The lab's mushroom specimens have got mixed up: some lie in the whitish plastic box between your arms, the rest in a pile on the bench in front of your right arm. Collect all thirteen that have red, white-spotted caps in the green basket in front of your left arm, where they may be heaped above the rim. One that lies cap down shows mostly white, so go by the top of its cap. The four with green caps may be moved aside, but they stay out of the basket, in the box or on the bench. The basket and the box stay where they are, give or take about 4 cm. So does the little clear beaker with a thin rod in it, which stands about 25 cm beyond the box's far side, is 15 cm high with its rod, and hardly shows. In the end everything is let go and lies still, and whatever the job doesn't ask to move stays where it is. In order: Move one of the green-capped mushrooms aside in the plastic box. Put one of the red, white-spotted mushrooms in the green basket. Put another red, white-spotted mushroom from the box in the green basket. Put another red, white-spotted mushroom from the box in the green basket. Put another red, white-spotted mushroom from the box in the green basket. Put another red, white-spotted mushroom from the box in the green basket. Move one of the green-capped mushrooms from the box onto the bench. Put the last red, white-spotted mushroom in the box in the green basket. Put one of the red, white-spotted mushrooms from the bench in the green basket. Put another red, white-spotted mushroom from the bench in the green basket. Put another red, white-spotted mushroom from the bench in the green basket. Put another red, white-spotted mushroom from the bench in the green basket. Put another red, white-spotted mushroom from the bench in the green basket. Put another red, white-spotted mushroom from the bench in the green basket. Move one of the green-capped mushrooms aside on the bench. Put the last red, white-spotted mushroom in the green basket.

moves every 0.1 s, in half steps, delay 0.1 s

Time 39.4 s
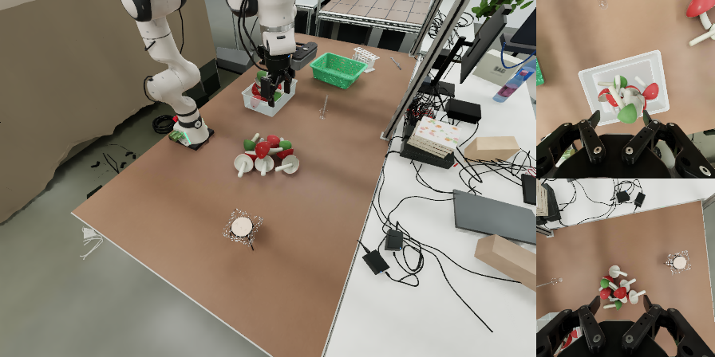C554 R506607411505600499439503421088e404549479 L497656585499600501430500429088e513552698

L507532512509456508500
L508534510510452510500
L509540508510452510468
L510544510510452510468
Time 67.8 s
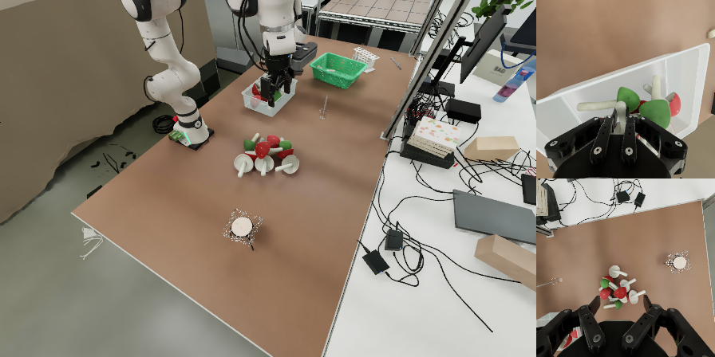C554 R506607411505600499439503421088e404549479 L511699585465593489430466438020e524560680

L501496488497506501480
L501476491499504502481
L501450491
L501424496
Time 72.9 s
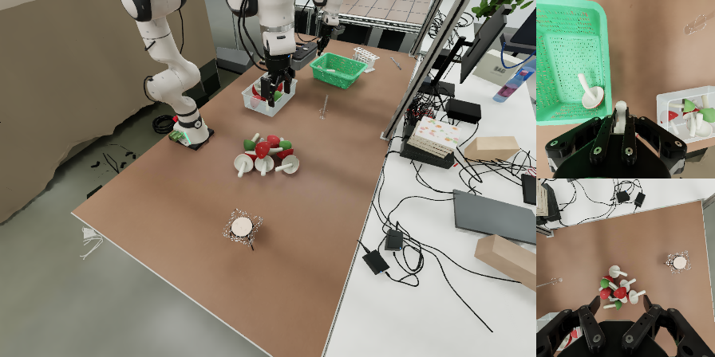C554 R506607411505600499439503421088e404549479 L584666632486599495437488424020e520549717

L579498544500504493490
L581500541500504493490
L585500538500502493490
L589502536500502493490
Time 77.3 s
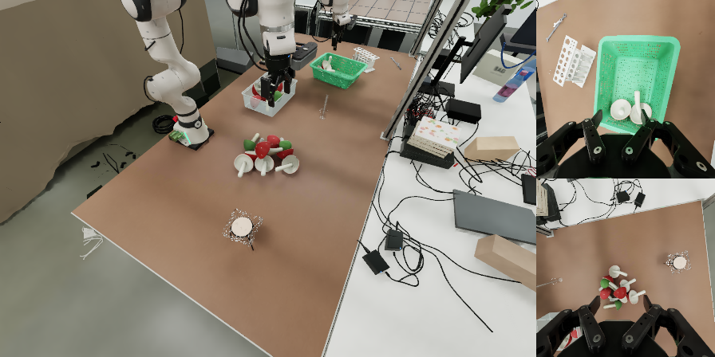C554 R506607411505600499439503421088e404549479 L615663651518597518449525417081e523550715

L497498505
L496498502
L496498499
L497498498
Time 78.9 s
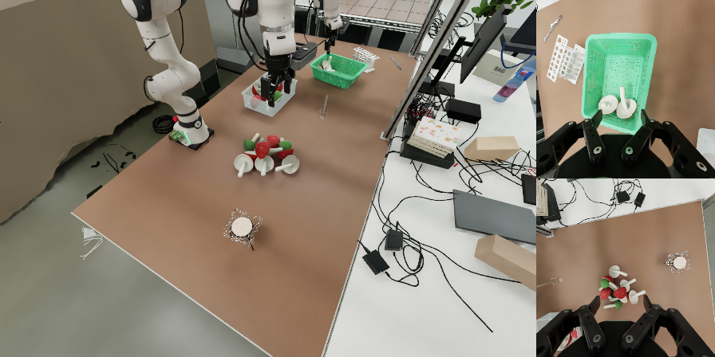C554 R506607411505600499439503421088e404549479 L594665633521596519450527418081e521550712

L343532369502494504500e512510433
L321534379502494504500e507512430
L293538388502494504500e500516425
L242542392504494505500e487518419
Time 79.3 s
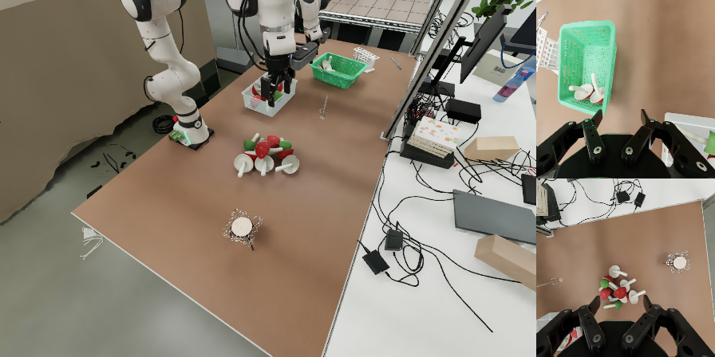C554 R506607411505600499439503421088e404549479 L564669615523595520452529417081e519551704

L298534421504496505500e490516433
L288534438505496503500e483518433
L291534459505494503500e476520435
L276536474505492503500e471520437
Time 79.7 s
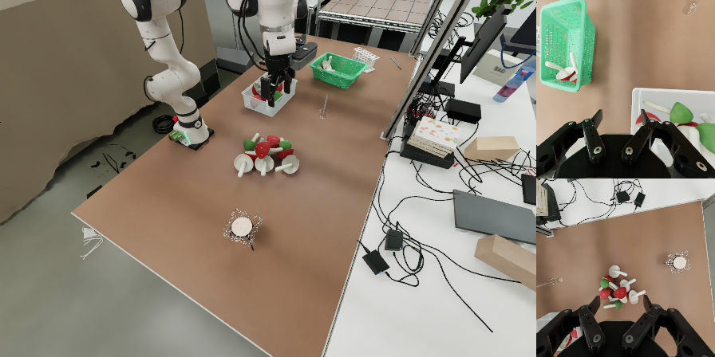C554 R506607411505600499439503421088e404549479 L529673606525594521452531418081e515552698

L283534488506494502500e468522440
L318530497506494502500e473520448
L376522498505494503500e482516456
L434516491504494505500e492514466
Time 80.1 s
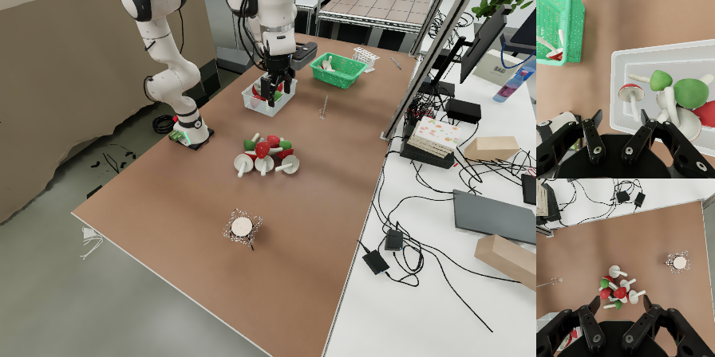C554 R506607411505600499439503421088e404549479 L499677607527594522453533418081e510554693

L474510485504494508500
L490508483504494508500
L492506483504494508500
L491506484504496508500
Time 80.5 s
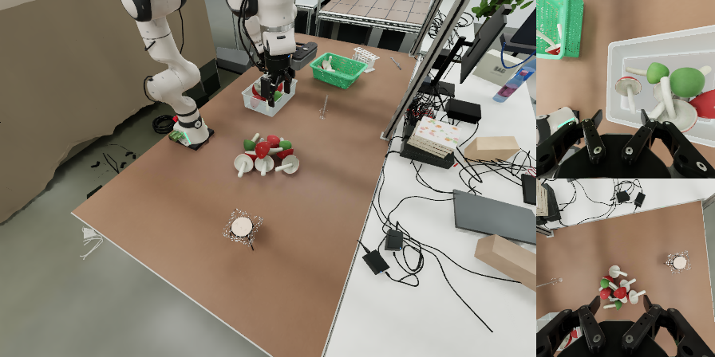C554 R506607411505600499439503421088e404549479 L497677607528593523454534418081e510555692

L491508484503496507500
L493508486503496507500
L495506489
L497504493
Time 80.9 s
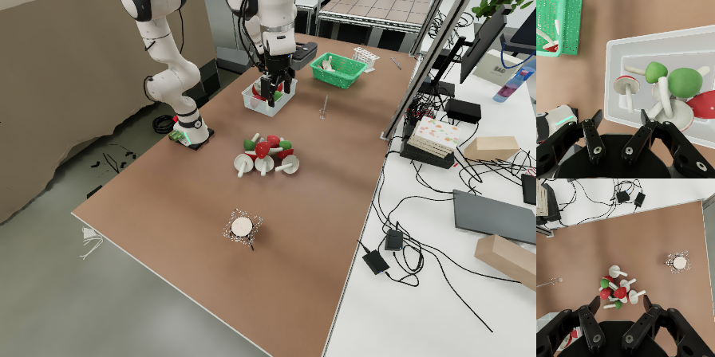C554 R506607411505600499439503421088e404549479 L496678606524594525455533417081e510555690

hold
hold
L501496503
L501496503
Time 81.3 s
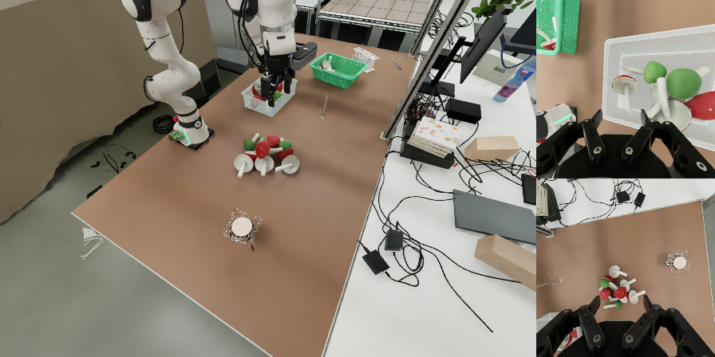C554 R506607411505600499439503421088e404549479 L495679605524594525456533417081e510556689

L502496504
L502496504
L502496504
L502496504
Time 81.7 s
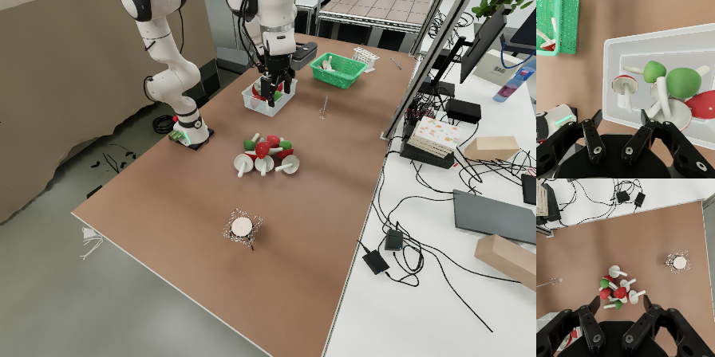C554 R506607411505600499439503421088e404549479 L495679605524594525455534417081e510556689

L501496503
L501498503
L501498503
L501500506
L501500506
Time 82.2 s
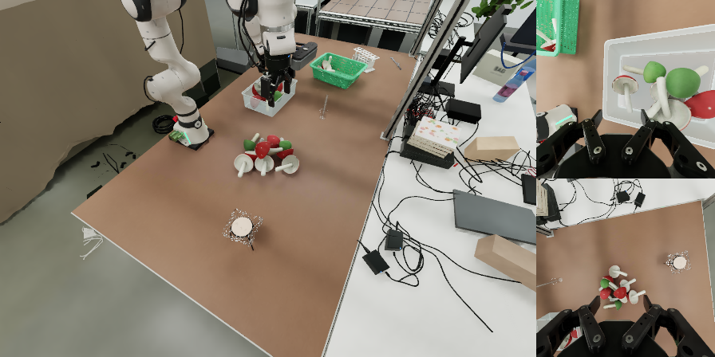C554 R506607411505600499439503421088e404549479 L495678605524594525455533417081e510556689

L501502506
L501502503
hold
hold
hold
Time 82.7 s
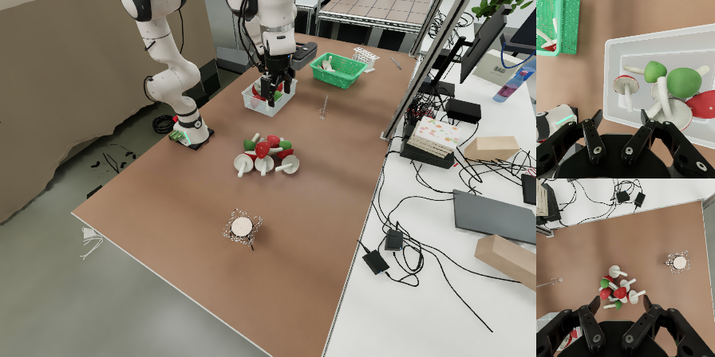C554 R506607411505600499439503421088e404549479 L496678606524594525455534417081e510555689

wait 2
L500518500498494499476
L501534498495488497476
L503562499492478494479
L502584497487468491489
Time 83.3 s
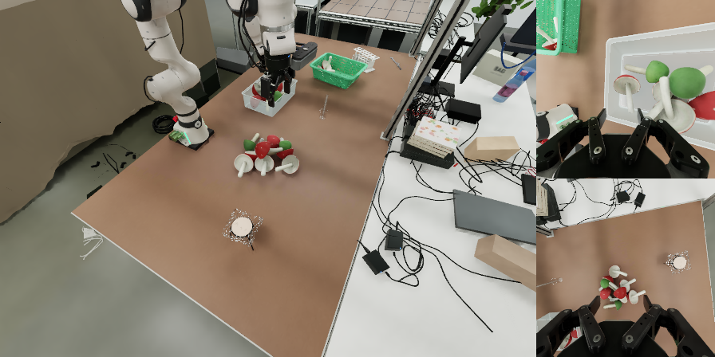C554 R506607411505600499439503421088e404549479 L496680607524594526457534416058e510556689

L506600499490472490500
L510608500491480492500
L513598499493488493500
L514588497493492493500
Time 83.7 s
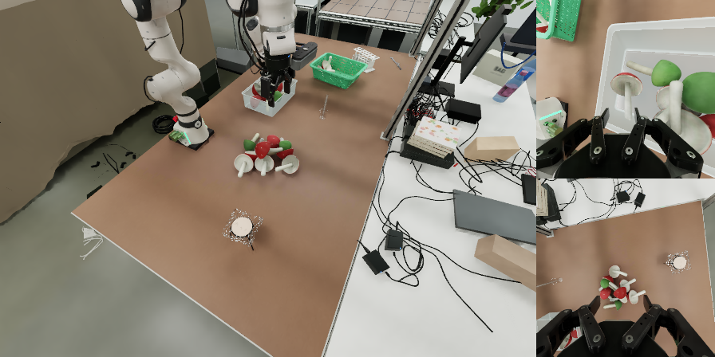C554 R506607411505600499439503421088e404549479 L497693609523594526467532411056e510557685

L515576496495494494500
L514570497493496496500
L512564496493496496500
L512562496493498496500
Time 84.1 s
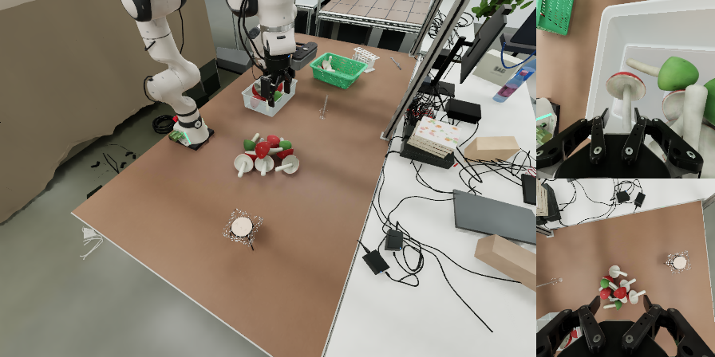C554 R506607411505600499439503421088e404549479 L500702611523594526469532411056e511560680

L507548493493498496460
L502534489495498497460
L500524486495498497460
L498516484493498496460
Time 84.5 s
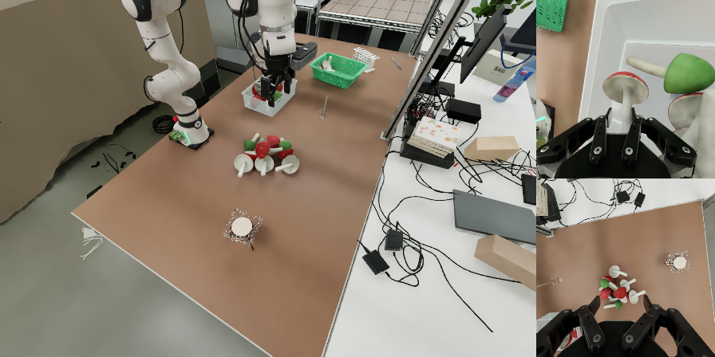C554 R506607411505600499439503421088e404549479 L500706612523594526469532411033e511561678

L500516486495498497467
L502514489496496495477
L503490492498496496482
L503464492497498498482
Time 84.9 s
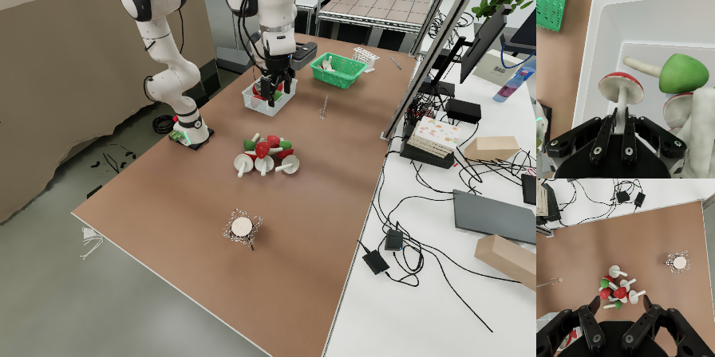C554 R506607411505600499439503421088e404549479 L500707611524594524470531410018e511561679

L502434494498498499482
L502404494
L501370498
L498348503
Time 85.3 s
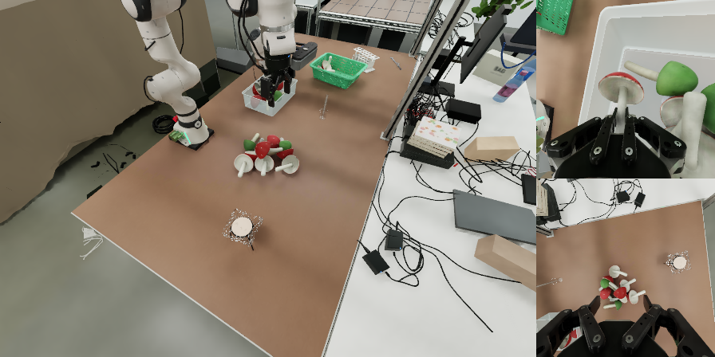C554 R506607411505600499439503421088e404549479 L502699609525594523472530409018e511558683

L504338512
L514334519505504503490
L523358523504504505490
L528382524504504505490
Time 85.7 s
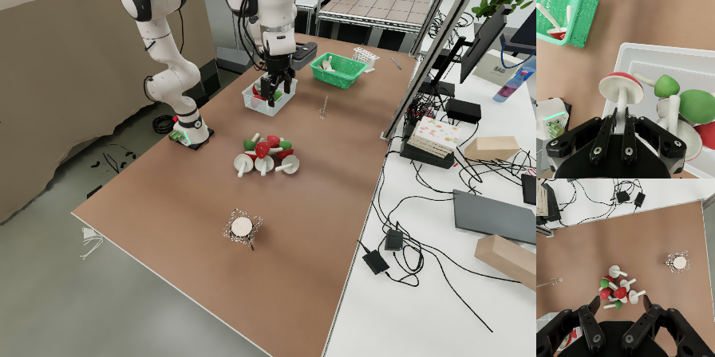C554 R506607411505600499439503421088e404549479 L504677610527594522473530408018e511554695

L519424522505504506490
L508456517505504506490
L497480515507504507490
L494490513507504507490
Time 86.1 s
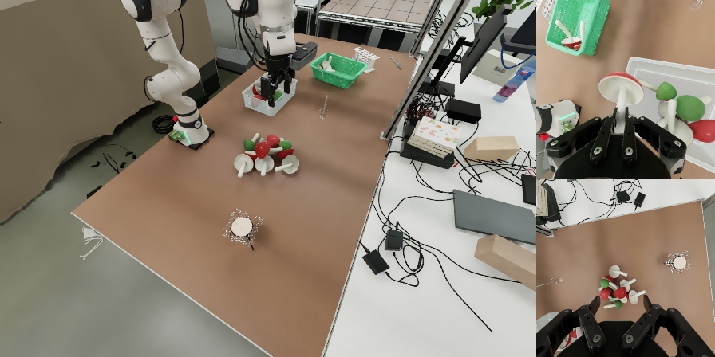C554 R506607411505600499439503421088e404549479 L507669611527594522473529408018e511551702

L494492513507504507490
L494492513505504506490
L494490508504504505490
L497490505
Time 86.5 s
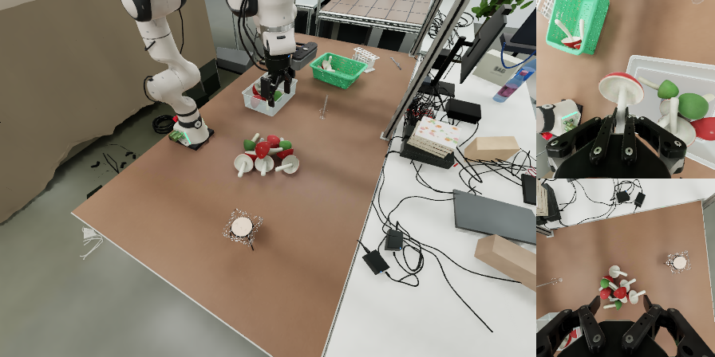C554 R506607411505600499439503421088e404549479 L507669612525594524471531409018e511551702

L496490502
L497492501
L498496499
hold
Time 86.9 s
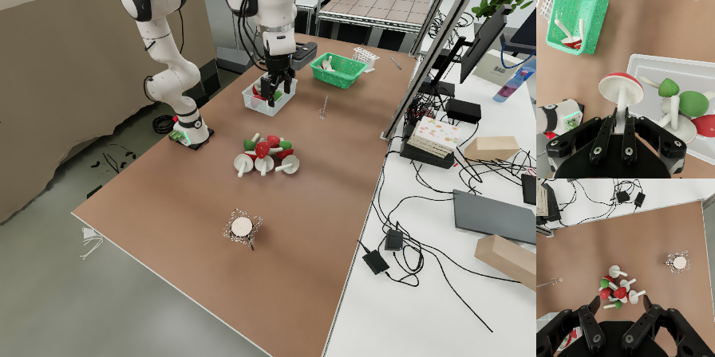C554 R506607411505600499439503421088e404549479 L507668612524594524470531410018e511551703

hold
hold
hold
L515500503499502502490
L530498506
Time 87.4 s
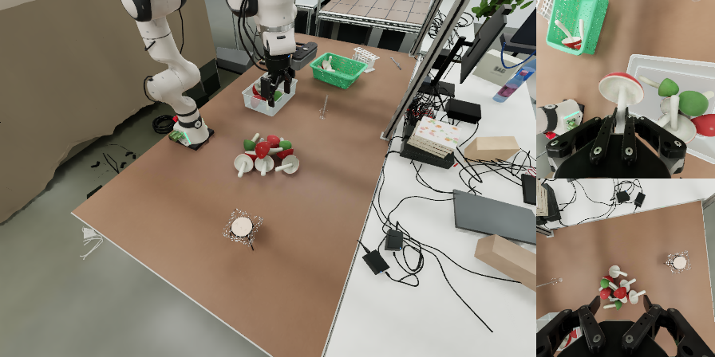C554 R506607411505600499439503421088e404549479 L507668612524594524470530410018e511551703

L556498509498506503490
L578498514497510505490
L593498520494512505490
L599500519491512506490
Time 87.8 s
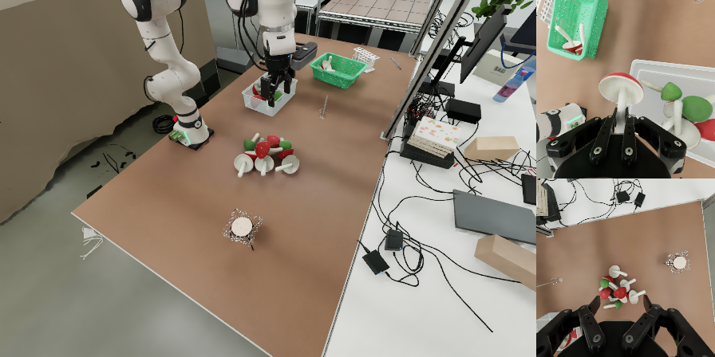C554 R506607411505600499439503421088e404549479 L515667613523594524466531411018e512551705

L599502519490514508490
L599502519488514507490
L597504517488516507490
L597504517488516507490
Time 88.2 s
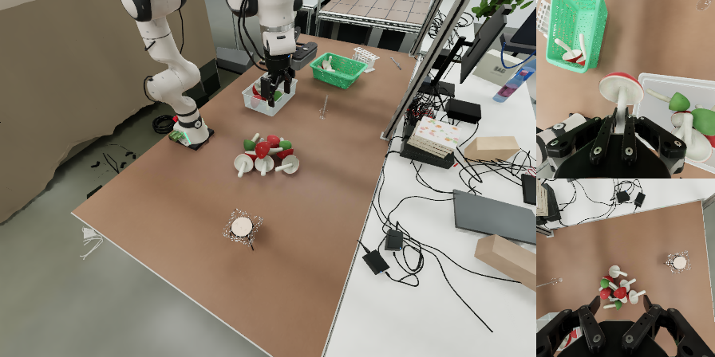C554 R506607411505600499439503421088e404549479 L530666616520596521461528412018e513550711

L596504515489516505490
L596504515489516505490
L598504513489516505490
L599504514489516505490
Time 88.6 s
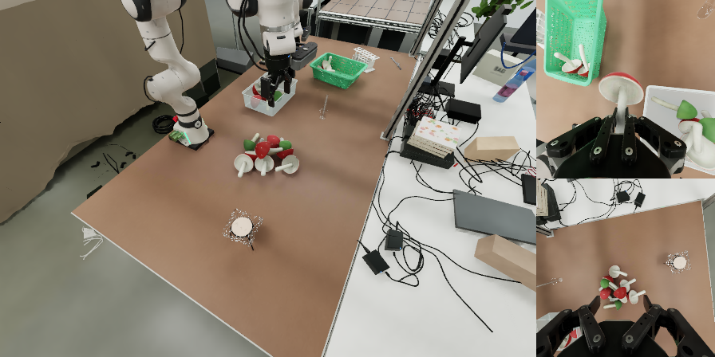C554 R506607411505600499439503421088e404549479 L544665618516597518454524414018e515549714

L599504514489516502490
L599506514489516502490
L596506515491516503490
L596506515491516503490
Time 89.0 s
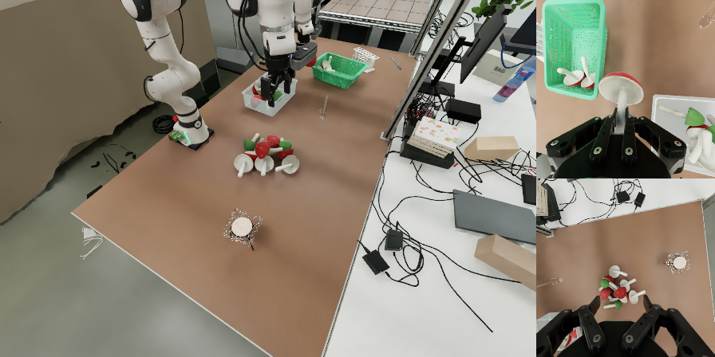C554 R506607411505600499439503421088e404549479 L558665621513598514448519417018e517549716

L598506513491516503490
L596506512491516503490
L597508510491516503490
L596508508492514504490
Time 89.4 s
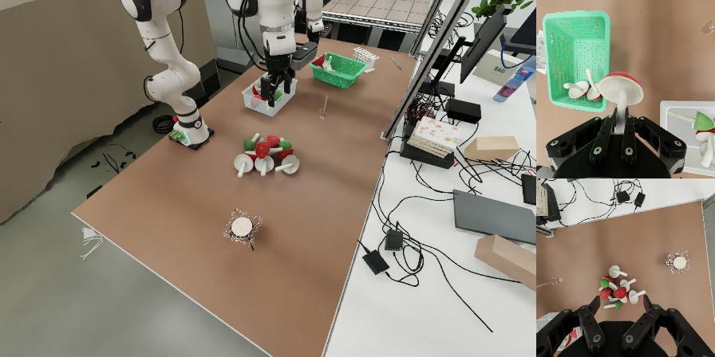C554 R506607411505600499439503421088e404549479 L573664624511599511442515420018e519549717

L596508505492514504490
L597510500492514504490
L599512497494512505490
L600514495494512505490
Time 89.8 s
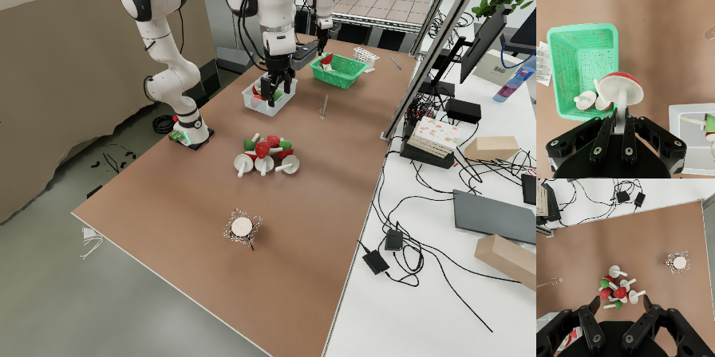C554 R506607411505600499439503421088e404549479 L586664628509599508437512424018e521550716

L603514495494512505490
L605514494494512505490
L607514495494514505490
L607514495494514505490
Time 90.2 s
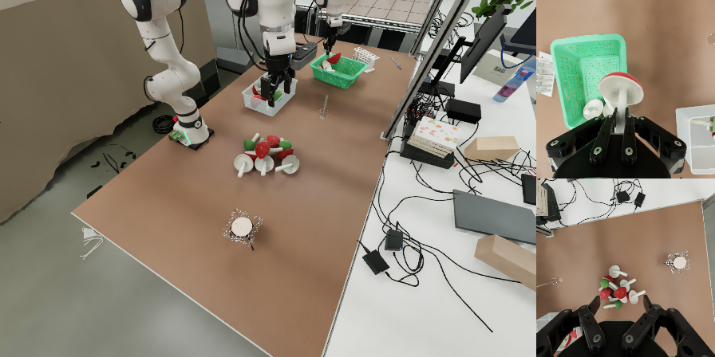C554 R506607411505600499439503421088e404549479 L600664630505600505432507427018e525550712

L609516497495514504490
L609518497495512504490
L606530497497514505490
L603542498497514505490
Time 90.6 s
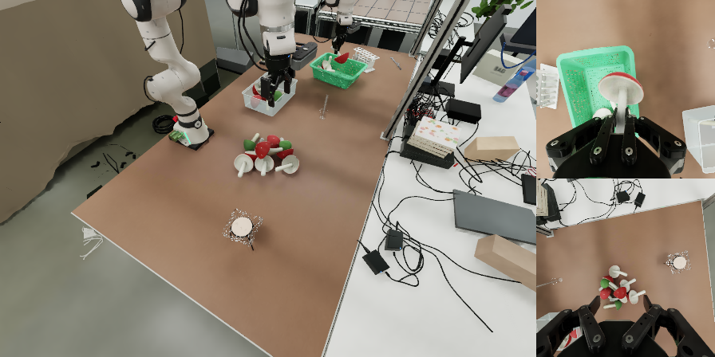C554 R506607411505600499439503421088e404549479 L613664631502600501427502432018e531552706

L590564499499512504490
L579580498501506503490
L558596493
L543606490
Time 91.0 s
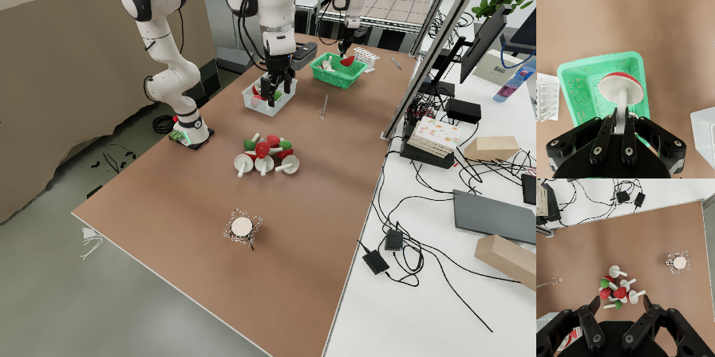C554 R506607411505600499439503421088e404549479 L623673633498600500424498435018e537555698

L530610491
L523608491
L519606494
L515604496
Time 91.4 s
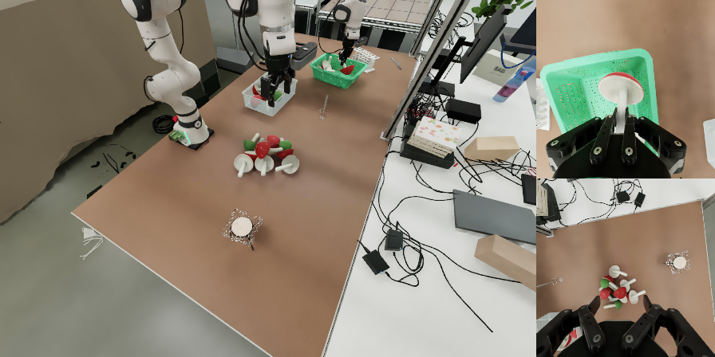C554 R506607411505600499439503421088e404549479 L625687632498600501424499435018e542559691

L511594498
L508582498
L507570500
L507562500
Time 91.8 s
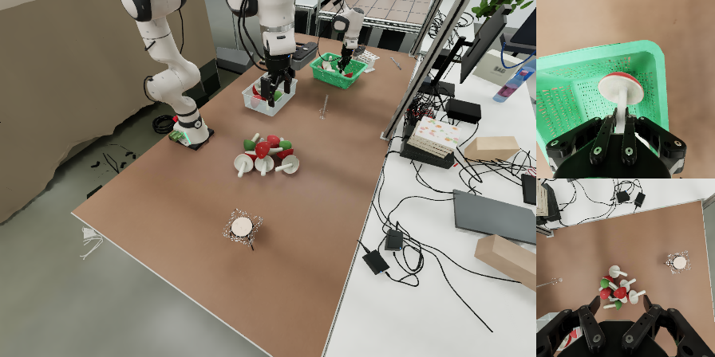C554 R506607411505600499439503421088e404549479 L626699631497600501424499435018e546563685

L507546500499502494524
L506532502499502494524
L504520501498502496524
L504514501498500496515
